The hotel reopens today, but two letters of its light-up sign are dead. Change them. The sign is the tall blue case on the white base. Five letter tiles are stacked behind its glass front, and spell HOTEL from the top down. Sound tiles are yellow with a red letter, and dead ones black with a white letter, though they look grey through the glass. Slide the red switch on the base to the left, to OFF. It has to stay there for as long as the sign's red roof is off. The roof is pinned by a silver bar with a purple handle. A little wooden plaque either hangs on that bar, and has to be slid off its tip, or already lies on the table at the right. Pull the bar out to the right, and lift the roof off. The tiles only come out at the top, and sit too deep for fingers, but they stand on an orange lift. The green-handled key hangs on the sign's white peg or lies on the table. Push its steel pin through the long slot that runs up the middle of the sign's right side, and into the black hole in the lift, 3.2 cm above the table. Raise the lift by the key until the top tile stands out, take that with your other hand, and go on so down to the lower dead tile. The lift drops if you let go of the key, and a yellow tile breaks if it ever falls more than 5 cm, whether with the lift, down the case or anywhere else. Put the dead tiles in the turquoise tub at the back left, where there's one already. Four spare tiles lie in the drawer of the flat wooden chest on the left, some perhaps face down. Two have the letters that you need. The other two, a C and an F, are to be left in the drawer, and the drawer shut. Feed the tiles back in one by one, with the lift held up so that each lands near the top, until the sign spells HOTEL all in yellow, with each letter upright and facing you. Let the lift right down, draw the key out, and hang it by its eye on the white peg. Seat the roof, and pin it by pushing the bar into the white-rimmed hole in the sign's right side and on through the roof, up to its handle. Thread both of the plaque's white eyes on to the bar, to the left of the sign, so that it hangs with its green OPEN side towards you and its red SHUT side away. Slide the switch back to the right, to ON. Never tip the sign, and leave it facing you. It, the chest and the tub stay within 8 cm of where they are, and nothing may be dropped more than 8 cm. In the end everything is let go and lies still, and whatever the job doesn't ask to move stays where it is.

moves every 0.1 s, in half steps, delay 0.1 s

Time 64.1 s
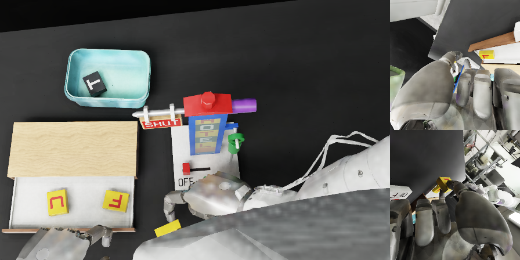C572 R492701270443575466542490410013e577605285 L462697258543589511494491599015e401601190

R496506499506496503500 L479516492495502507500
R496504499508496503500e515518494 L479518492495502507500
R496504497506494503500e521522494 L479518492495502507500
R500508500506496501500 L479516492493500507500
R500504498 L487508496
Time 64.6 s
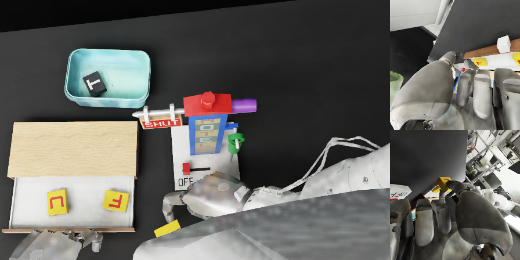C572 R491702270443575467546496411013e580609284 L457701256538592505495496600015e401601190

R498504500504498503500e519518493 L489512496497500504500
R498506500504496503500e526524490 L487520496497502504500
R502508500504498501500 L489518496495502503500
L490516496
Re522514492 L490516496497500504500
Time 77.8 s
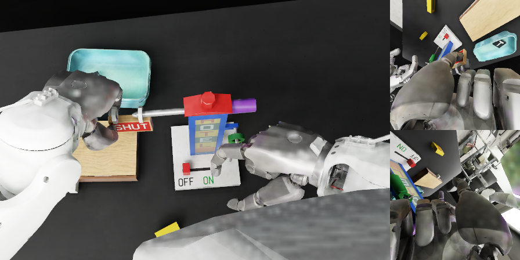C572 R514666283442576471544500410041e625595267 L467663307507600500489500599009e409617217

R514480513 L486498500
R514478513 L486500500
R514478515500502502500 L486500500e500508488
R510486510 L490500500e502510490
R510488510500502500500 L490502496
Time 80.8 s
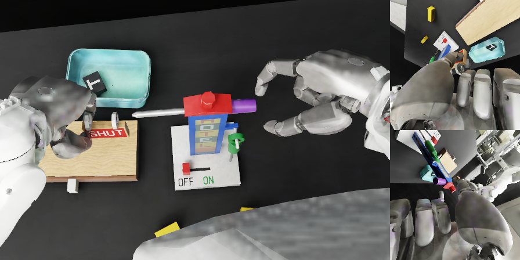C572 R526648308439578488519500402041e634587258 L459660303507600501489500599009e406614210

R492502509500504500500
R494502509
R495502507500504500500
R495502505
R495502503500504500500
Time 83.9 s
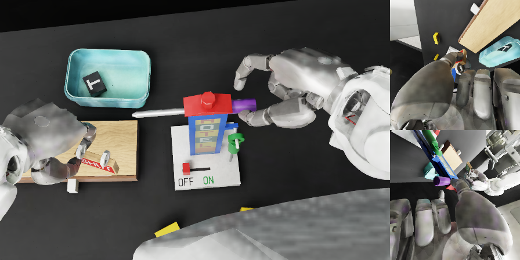C572 R518653312439579493510499400032e625587268 L455671294507600499527499596009e403608203

R496502499 L490516488502516500500
R498506500 L489520484500520500500
R498508500 L489520482500520500500
R496506499 L490516486500516500500
R496504499 L490516486500516500500
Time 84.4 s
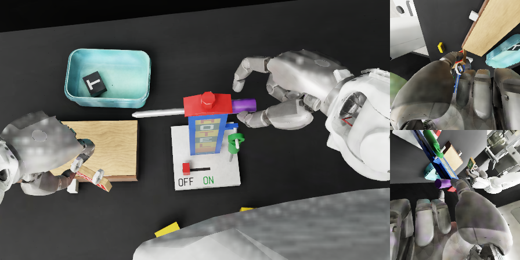C572 R518655312439579493510499401032e624587269 L452676290507600499543498590009e402607202

R498506500 L490518486502518498500
R498508500 L489520484502520498500
R498506498 L490516486500516500500
R496504497e491490507 L492516486500516500500e496486510
R496506499e490490509 L490518486502518500500e496484511
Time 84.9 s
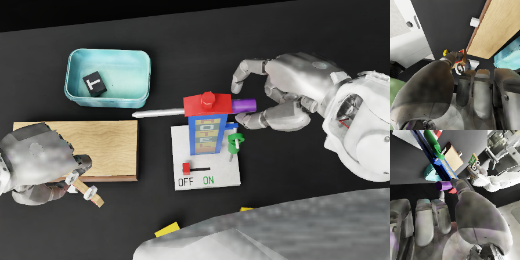C572 R517656312439579493510499400032e623587270 L450681285507600498558497582009e402606202

R496502501 L489510492502514500500
L493510493500512500500
L495510491502512500500
L492514486502516500500
L489520484500518500500e497480518
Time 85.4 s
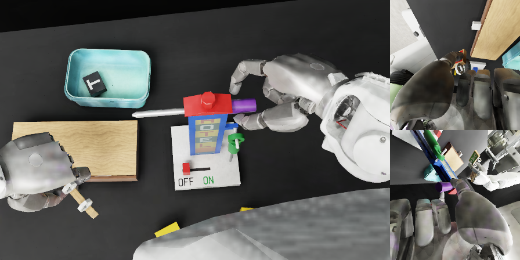C572 R517657312439579493510500401032e622586271 L448684283507600498568497573009e402603205

L491520484500520500500e494460534
L489508496504516501500
L489508496504516501500
Re495488503 L490516488502518500500
Re493488505 L489512492502520500500
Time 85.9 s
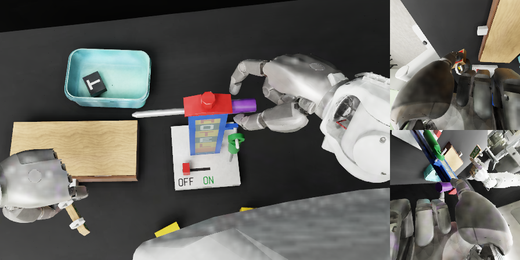C572 R517657312439579493510499401032e622586271 L445690278506600497580497560009e401596212

L491510492502516498500
L491510494504516501500
L490518486502520500500
L492516488502520500500e515476545
L493512493502516500500
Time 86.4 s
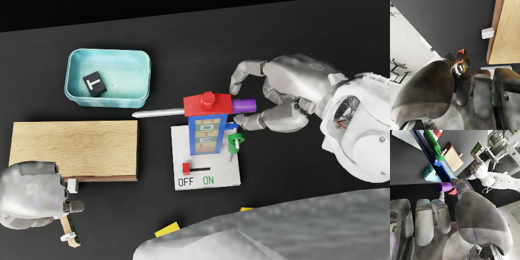C572 R517657312439579493510500401032e621585271 L443694274506600497589496546009e403590221

L493512493502514500500
L492514488500514500500e513490529
L493512491500514498500e515488533
L495508495502512500500
Re493488505 L495510493500510500500
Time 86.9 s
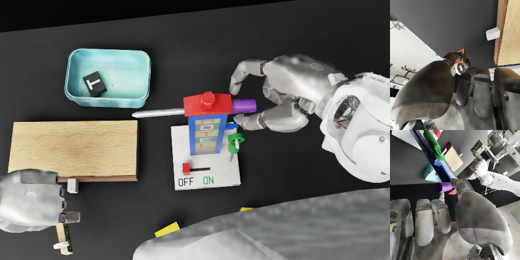C572 R517657312439579493510500401032e621584272 L441697271506600497594496534009e407587229

Re493488505 L497508493500508500500
L499506494500508500500e515486529
L497506495500506498500e519482534
L496504501502506500500
L497506495502506500500
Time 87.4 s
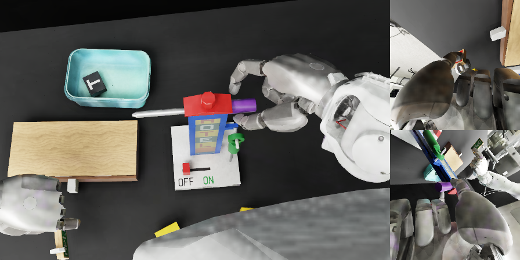C572 R517657312439579493510500401032e620583272 L440699270506600497596495528009e409586234

L499506496500506500500
L498504498500506500500e516490525
L498504498e520488528
L498502500502504500500
L498504498500506500500
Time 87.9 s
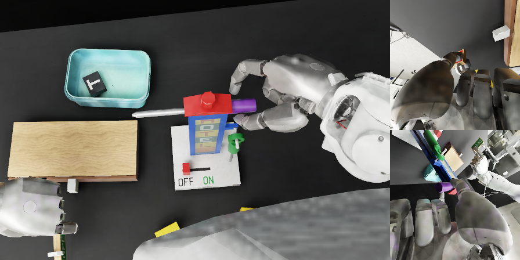C572 R517657312439579493510500401032e620583272 L439701269505600497597495523009e412585238

Re493490503 L498504498
Re493488505 L499504496500504498500
L497504495502506498500e513496516
L496504497e515494521
L498504500500504500500
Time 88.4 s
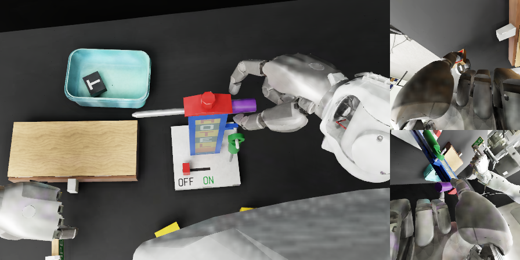C572 R517657312439579493510500401032e620582272 L439702268506600498598495518009e413585240

L498504498500504500500
L500502498
L500500500
hold
hold
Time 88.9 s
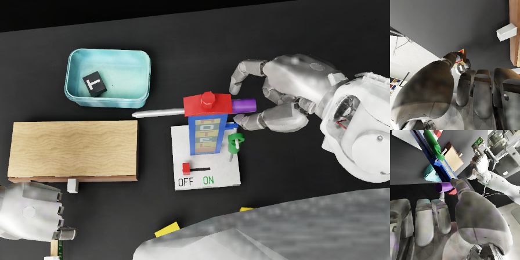C572 R517657312439579493510500401032e619581273 L438702267506600497598495517009e414585241

hold
R500500500500500500478
R500500500500500500478
R500500500500500500493
R500500500500500500495
R500500500500500500495
R500500500500500500495
R506500501500506500505
R512500502500508500500
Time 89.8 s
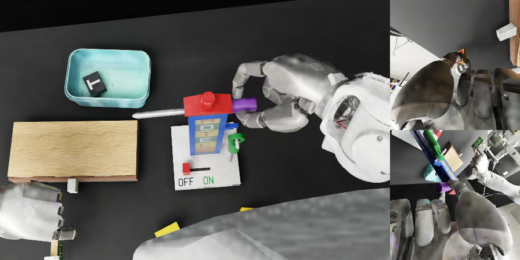C572 R517657312439579494509499400017e620581272 L438702267506600497598495517009e414585241

R512500502
R511500504
R512500502
R510498502502498500500
R508498501
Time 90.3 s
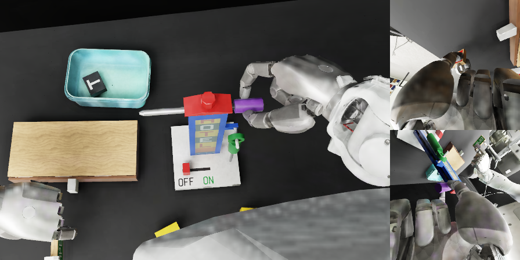C572 R520657312439579495508500400017e622581271 L438702267506600497598495517009e414585241

R508500501
R508500501
R508500501
R504498501e498490500
R504498501e498490502
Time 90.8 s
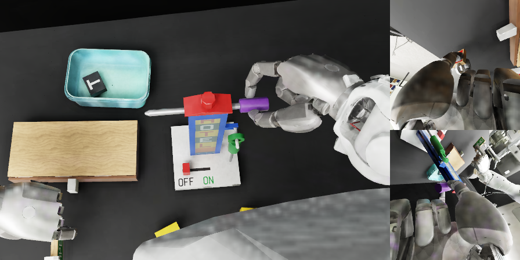C572 R522657312439579495508500400017e623581270 L438702267506600497598495517009e414585241

R504498501
R506500501
R506500501
R508500501
R508498501
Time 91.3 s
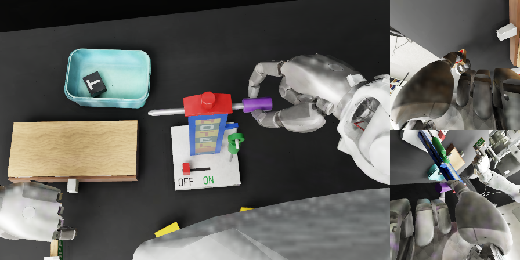C572 R523657312439579495508500400017e623580269 L438702267506600497598495517009e414585241

R506498501
R504500501
hold
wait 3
L500512500
L500524500502502498500
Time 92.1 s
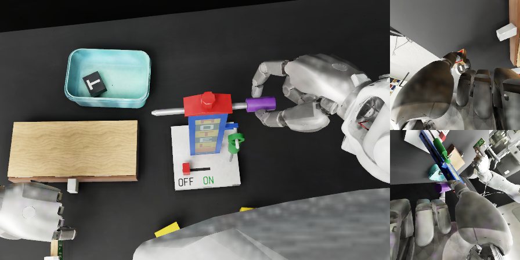C572 R524656313439579495508500400017e624580268 L438703267506600498598495517009e414586241

L502530498
L500520498
L500516500
L502518502
L502516498
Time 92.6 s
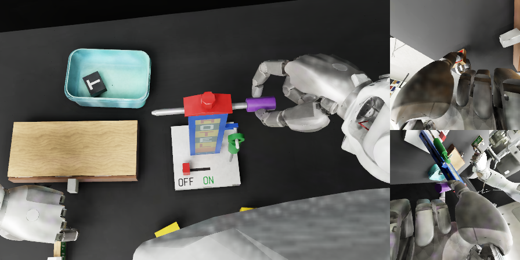C572 R524656313439579495508500400017e624580268 L438709267506600498599494516009e416591242

L500512498
L500506500500498500522
L502502500500500500522
L500500502500500500511
hold
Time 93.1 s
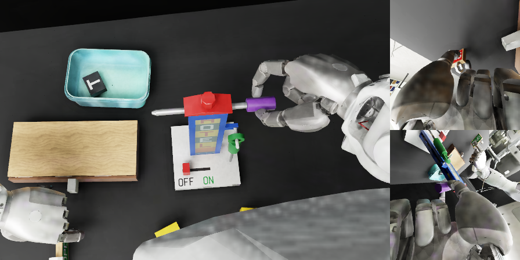C572 R524656313439579495508500400017e624580268 L438710267506600499598494516025e416592242

hold
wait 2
L500474500
L500450500
L495440503
L495440503
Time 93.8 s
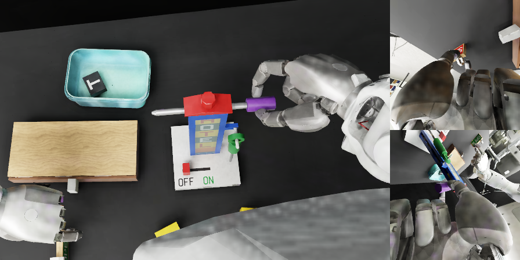C572 R524656313439579495508500400017e624580268 L438702267507600498599494516026e414587241

L497466504
L497492504
hold
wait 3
R512500502
R524500502
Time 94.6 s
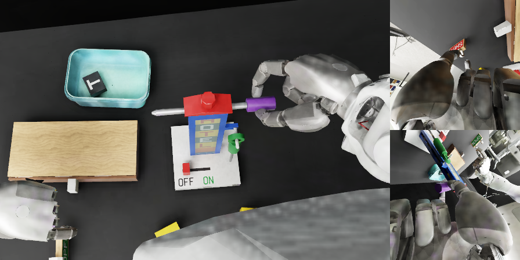C572 R525657313439579495508500400017e625580268 L438698267506600498598494516026e413582239

R528498503
R528498503
R528500503
R528500503
R528498505
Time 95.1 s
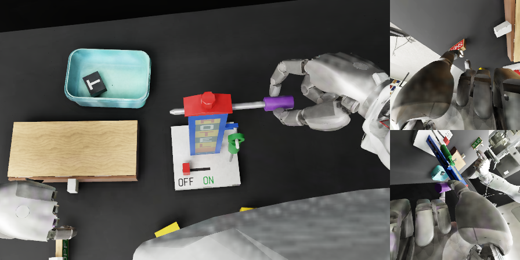C572 R533657313439579495508500400017e630580263 L438698267506600498598494516026e413582239

R528498505
R530500503
R530500503
R528498505
R528498505
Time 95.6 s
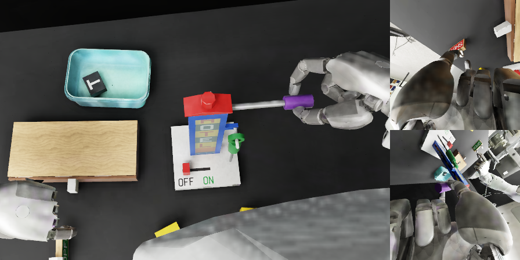C572 R540656314439579495508500400017e634581257 L438698267506600498598494516026e413582239

R528500503
R528500503
R528500505
R528498505
R524498502
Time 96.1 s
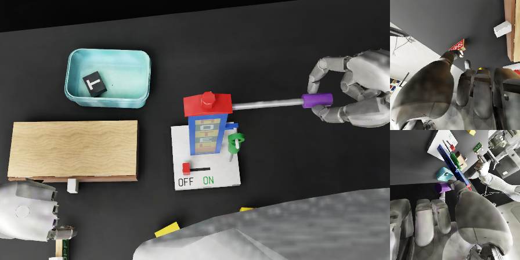C572 R547657315439579495508500400017e638582252 L438698267506600498598494516026e413582239

R522500504
R520500503
R518500503
R516498503
R514498500
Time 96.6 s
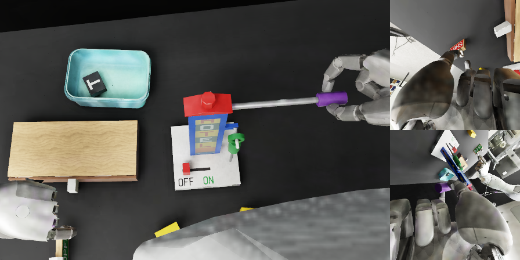C572 R552656315439579495508500400017e640584247 L438698267506600498598494516026e413582239

R512500502
R528488505
R542476503
R528482505
R508494503
